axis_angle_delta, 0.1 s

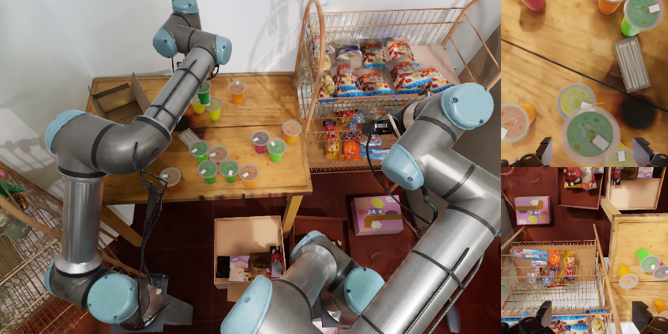R 371 -385 408, 47 1 -88, -1 100 1, 88. L 767 148 207, 0 0 -100, -42 91 0, 87. Camera -91 -28 1066, 48 -1 -88, -2 -100 0

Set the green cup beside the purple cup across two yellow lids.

left position: -1.7 -3.9 -1.1; gripper: 8.8
